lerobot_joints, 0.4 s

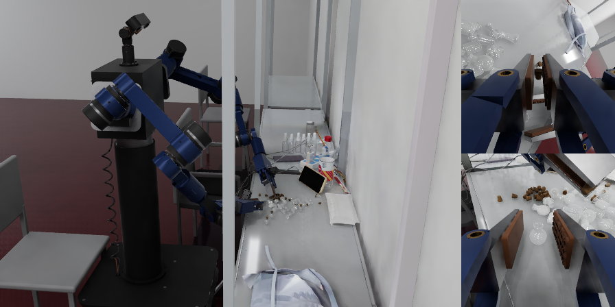R joints -45 56 -81 74 -29 -9, 445 -58 32, 49 82 -30, 86 -51 0, 28. L joints 29 68 -77 -52 -7 -70, 491 -56 69, 26 -86 -44, -49 -51 71, 7. Camera 513 -1776 858, -10 93 -34, 99 10 0
{"right_j1.pos": -45.4, "right_j2.pos": 55.7, "right_j3.pos": -80.6, "right_j4.pos": 73.8, "right_j5.pos": -28.6, "right_j6.pos": -8.9, "right_grip.pos": 37, "left_j1.pos": 29.4, "left_j2.pos": 67.8, "left_j3.pos": -77.3, "left_j4.pos": -51.9, "left_j5.pos": -7.2, "left_j6.pos": -69.7, "left_grip.pos": 10}

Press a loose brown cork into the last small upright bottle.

{"right_j1.pos": -48.4, "right_j2.pos": 59.8, "right_j3.pos": -73.2, "right_j4.pos": 66.6, "right_j5.pos": -36.0, "right_j6.pos": -3.4, "right_grip.pos": 39, "left_j1.pos": 35.7, "left_j2.pos": 65.7, "left_j3.pos": -82.1, "left_j4.pos": -70.1, "left_j5.pos": -17.6, "left_j6.pos": -15.7, "left_grip.pos": 4}
